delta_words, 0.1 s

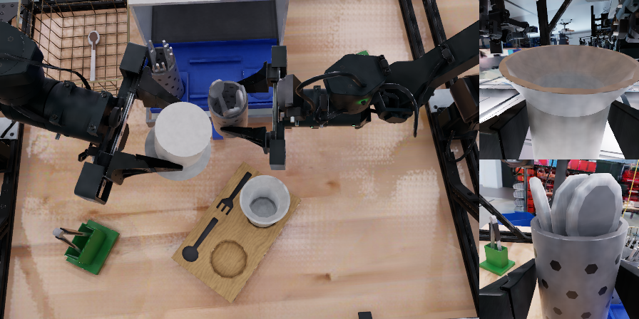R -23 570 282, -99 11 5, 4 -14 99, 58. L -73 434 176, 96 12 -24, 25 -8 96, 58. Camera 791, -1 94 33, 100 1 0

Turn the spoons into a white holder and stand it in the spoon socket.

R left 8 up 12 near 23 tipaway 2 ccw 4 close 14 L right 29 up 21 away 36 tipaway 3 ccw 12 tipright 12 close 14
